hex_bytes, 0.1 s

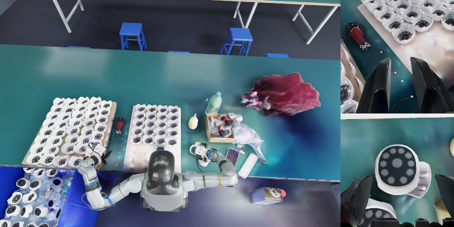R 219 1108 430, -45 74 50, 29 -41 86, 74. L -321 970 374, 44 52 73, 81 12 -58, 22. Camera 1181, 2 84 54, 100 -3 0

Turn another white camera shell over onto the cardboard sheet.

7F37F6807800800800161800800800800800800BE4
